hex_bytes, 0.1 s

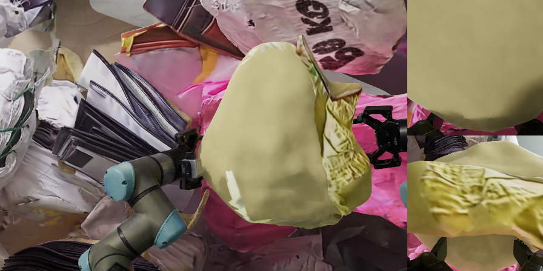R 341 1008 70, -83 55 -5, -28 -35 90, 88. L -5 1107 40, 57 79 22, 9 21 -97, 88. Camera 1240, -1 100 8, 100 1 0

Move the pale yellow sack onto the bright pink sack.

7F17FE7F280080080000080A805811800800800000
